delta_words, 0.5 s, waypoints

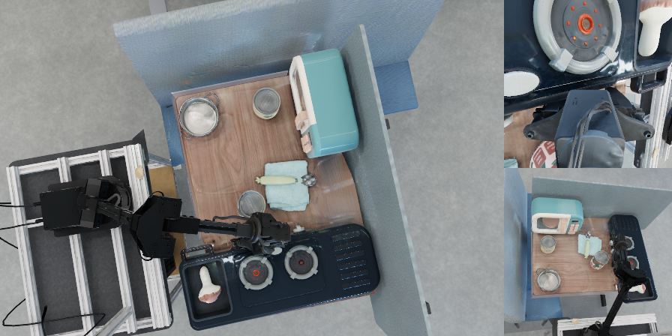R -19 932 -130, -53 82 -21, -81 -56 -15, 41. Camera 964, 0 100 5, 100 0 0

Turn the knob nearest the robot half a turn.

R left 1 down 2 away 2 ccw 1 tipleft 3 close 19
